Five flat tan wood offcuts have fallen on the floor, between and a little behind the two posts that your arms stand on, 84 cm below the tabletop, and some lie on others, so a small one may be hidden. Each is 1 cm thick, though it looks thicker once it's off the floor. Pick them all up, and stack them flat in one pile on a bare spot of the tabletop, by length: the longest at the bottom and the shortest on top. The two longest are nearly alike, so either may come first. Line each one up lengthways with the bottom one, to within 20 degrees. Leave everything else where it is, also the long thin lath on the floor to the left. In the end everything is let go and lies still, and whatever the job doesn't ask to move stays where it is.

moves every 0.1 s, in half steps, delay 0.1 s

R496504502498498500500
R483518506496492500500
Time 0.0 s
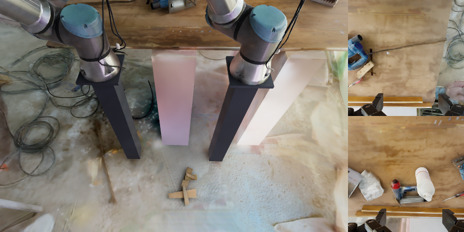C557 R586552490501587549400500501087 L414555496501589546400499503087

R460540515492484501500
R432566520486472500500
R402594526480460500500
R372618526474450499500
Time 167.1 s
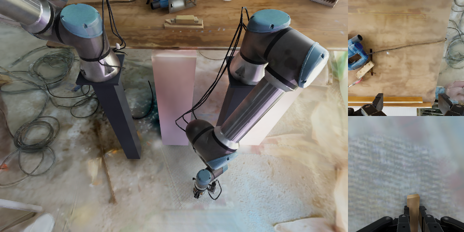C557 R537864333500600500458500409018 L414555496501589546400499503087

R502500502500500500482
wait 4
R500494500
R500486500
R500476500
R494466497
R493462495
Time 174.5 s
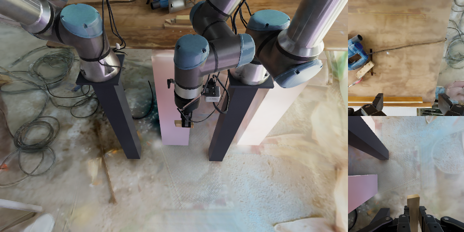C557 R508661340500600500496500400018 L414555496501589546400499503087

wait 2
R497498504
R484496516
R466492534
R445486557
R422480584
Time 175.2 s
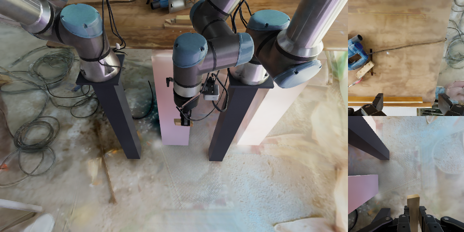C557 R505660342500600500496500400018 L414555496501589546400499503087

R405472614
R393466646
R389462677
R392456707
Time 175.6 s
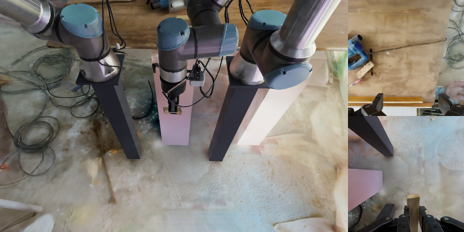C557 R494657356500600500496500400018 L414555496501589546400499503087

R404452733
R432462688
R447458706
R465456722
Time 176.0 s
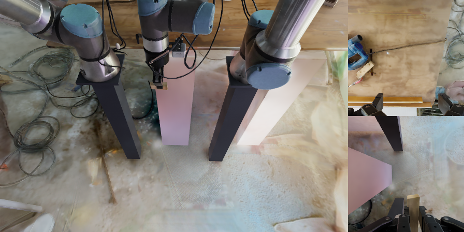C557 R483652381500600500496500400018 L414555496501589546400499503087

R482450752
R493458704
R513456718
R535452723
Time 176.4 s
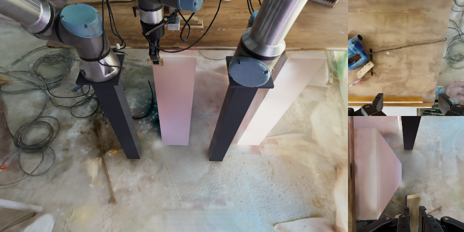C557 R481647408500600500496500400018 L414555496501589546400499503087

R558448741
R554458691
R572456691
R587456683
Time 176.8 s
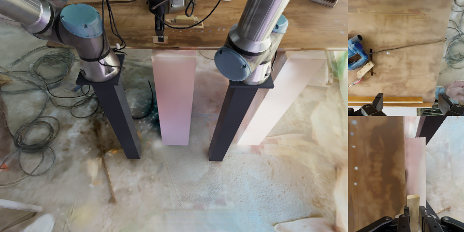C557 R487642434500600500496500400018 L414555496501589546400499503087

R603454683
R614454675
R616456657
R609460632
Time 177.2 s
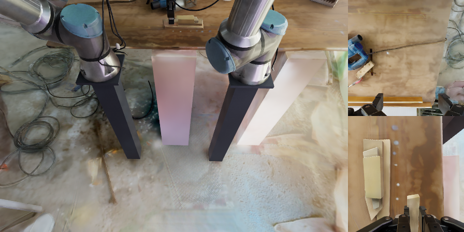C557 R499637455500600500496500400018 L414555496501589546400499503087

R593468603
R571476574
R546484547
R527490527
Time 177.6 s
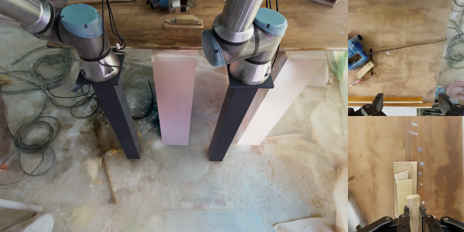C557 R509633467500600500496500400018 L414555496501589546400499503087

R514494514
R505496507
R501496506
R500498504
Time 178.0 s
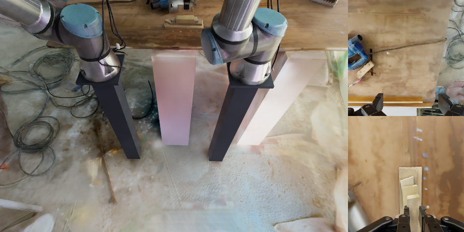C557 R511633468500600500496500400018 L414555496501589546400499503087

hold
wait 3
R498510500
R498518500
R500528498
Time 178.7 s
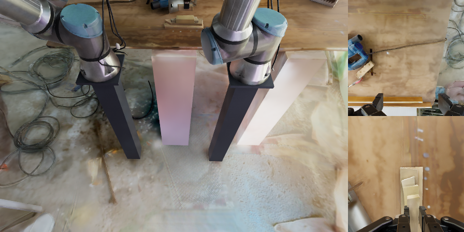C557 R511633469500600500496500400018 L414555496501589546400499503087

R500534498
R500538496
R500538498
R500538496
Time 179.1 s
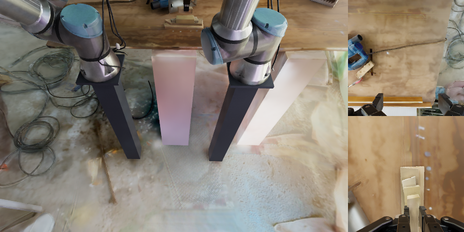C557 R511636469500600500496500400018 L414555496501589546400499503087

R500538496
R500532496
R500528498
R500524498
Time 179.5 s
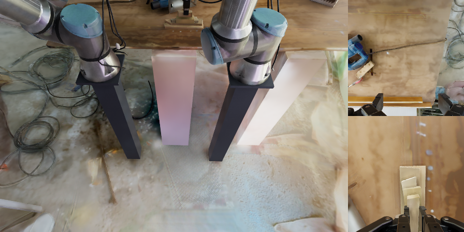C557 R511640469500600500496500400018 L414555496501589546400499503087

R500520498
R502514498500500500522
R502510496500500500522
R502506496500500500522
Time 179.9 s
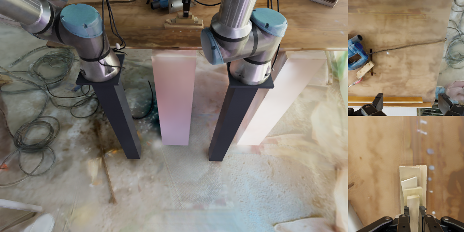C557 R511642469500600500496500400018 L414555496501589546400499503087

R502504496500500500522
R500502498500500500519
hold
hold
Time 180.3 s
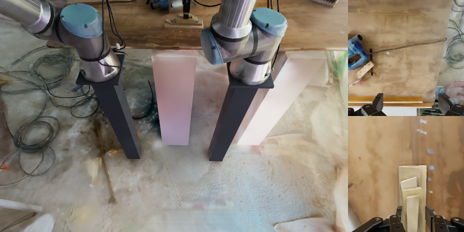C557 R511643469500600500496500400040 L414555496501589546400499503087

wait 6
R500494500
R500486500
R500476500500500500540
R500464502500500500540
R500458502500500500540
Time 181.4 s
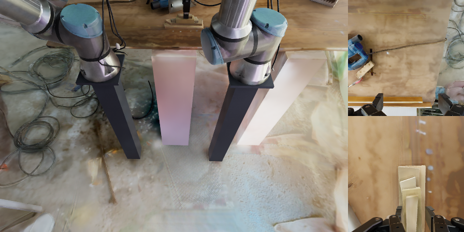C557 R511641468500600500496500400041 L414555496501589546400499503087

R500454502500500500540
R500452502500500500536
R500452502500500500521
R500452502500500500507
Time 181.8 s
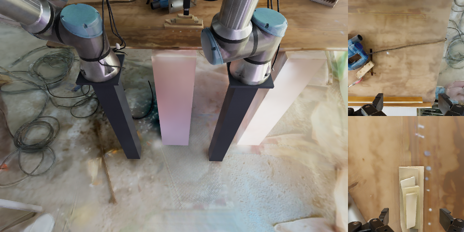C557 R511636468500600500496500400081 L414555496501589546400499503087

R500452500500500500507
R500452500
R500450500
R500450502
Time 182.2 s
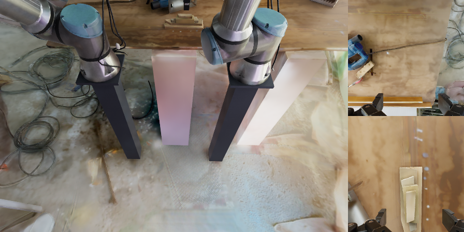C557 R511631468500600500496500400087 L414555496501589546400499503087

R500450502
R500450502
R500452502
R500462502
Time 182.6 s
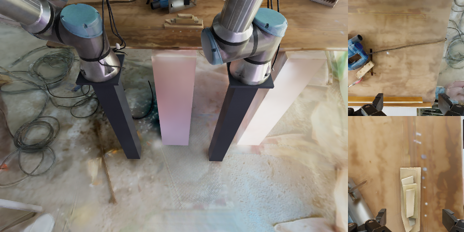C557 R511625468500600500496500400087 L414555496501589546400499503087

R500474500
R500484500
R500490500
R500494502
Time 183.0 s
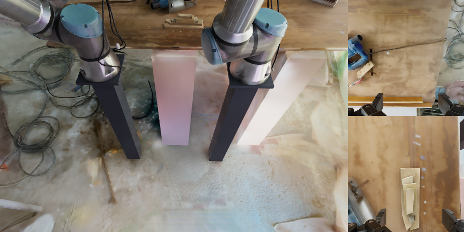C557 R511622468500600500496500400087 L414555496501589546400499503087

R500496502
hold
hold
hold
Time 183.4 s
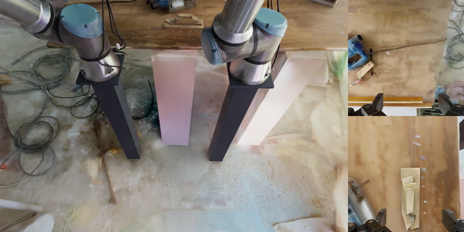C557 R511622469500600500496500400087 L414555496501589546400499503087

hold
hold
hold
hold
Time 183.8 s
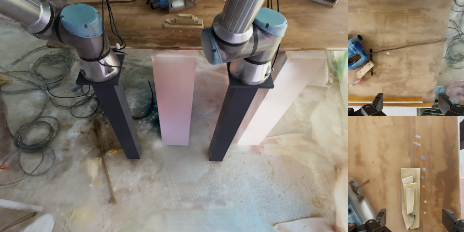C557 R511622469500600500496500400087 L414555496501589546400499503087

hold
hold
hold
hold
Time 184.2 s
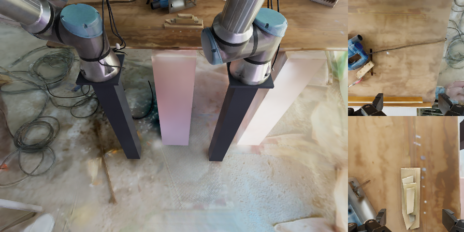C557 R511622469500600500496500400087 L414555496501589546400499503087

hold
hold
hold
hold
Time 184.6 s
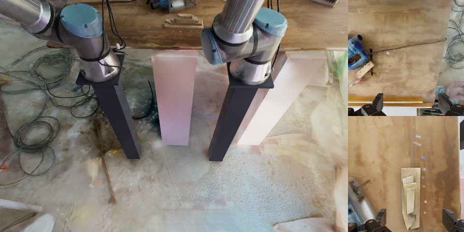C557 R511622469500600500496500400087 L414555496501589546400499503087

done
